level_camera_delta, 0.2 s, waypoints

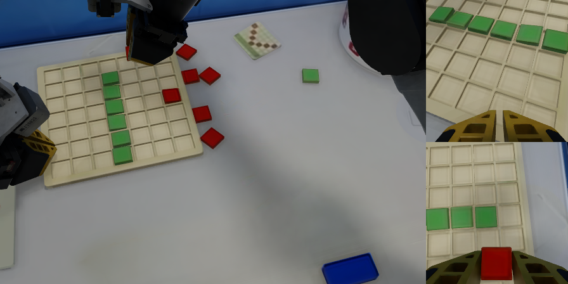R -112 493 484, -57 81 -9, -18 -2 98, 23. L -220 527 333, 64 62 45, 56 3 -83, 4. Camera 546, 0 84 55, 100 0 0

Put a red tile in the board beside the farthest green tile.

R485505495504500504477 L500512490493499502500
